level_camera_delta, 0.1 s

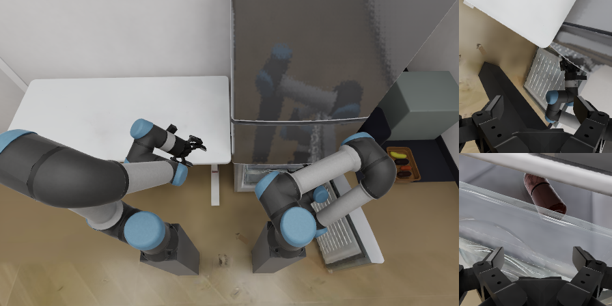R 386 1333 648, -19 57 80, 93 -16 33, 85. L -134 962 515, 62 78 3, 66 -55 51, 85. Camera 1560, 0 87 49, 100 0 0

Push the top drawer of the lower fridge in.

R499502511507497501499 L500500500500500500499
